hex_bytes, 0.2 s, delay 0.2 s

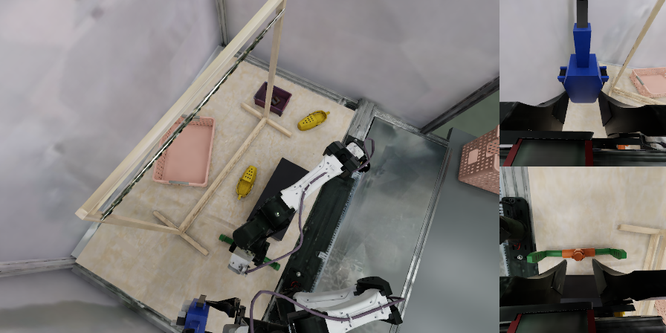R -4 896 -12, -29 76 -58, -89 1 46, 57. L -105 702 -171, -98 3 17, 17 0 98, 62. Camera 1007, 0 95 31, 100 0 0

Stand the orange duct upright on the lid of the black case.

7AB7F58717F880E7F55D7800800800800800800C17
